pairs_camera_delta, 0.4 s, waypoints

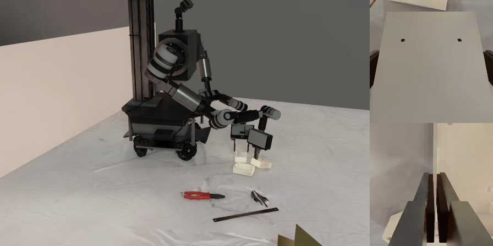R 413 209 2027, -14 96 25, 61 28 -75, 2. L 344 164 2125, -13 90 -42, -98 -6 17, 74. Base. Camera 947, 0 -94 -34

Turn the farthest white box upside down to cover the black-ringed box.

R: position x=-1 y=-20 z=-8 rotation rx=-0.1 ry=-0.2 rz=+0.1 grip=-2 | L: rotation rx=+0.1 ry=+0.0 rz=-0.1 grip=+1 | base forward=+0 left=+0 turn_left=+0.0
